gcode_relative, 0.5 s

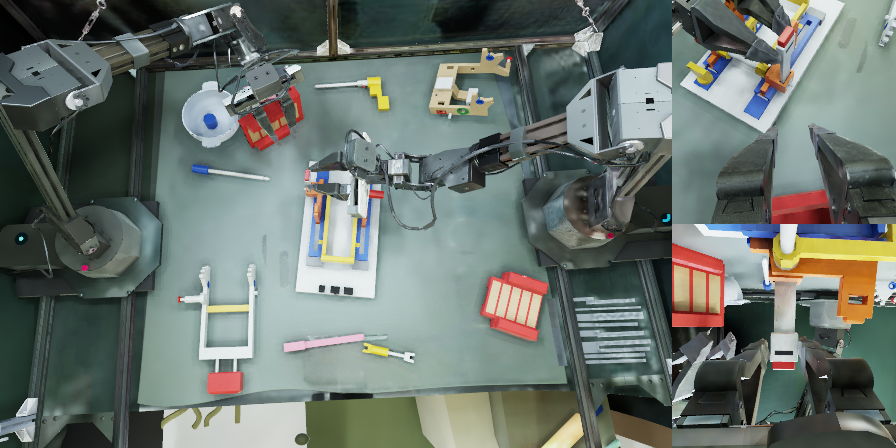R 88 54 110, 14 95 -29, -99 13 -5, 23. L 172 102 115, -67 -31 -67, -43 90 0, 25. Camera -204 20 861, 26 -1 -97, -6 -100 -1

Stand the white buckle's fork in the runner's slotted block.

T1 G91 G1 X0.2 Y-0.1 Z-8.0 A0.0 B0.0 C0.0 S0.0
T2 G91 G1 X0.0 Y0.0 Z0.0 A0.0 B0.0 C0.0 S26.2
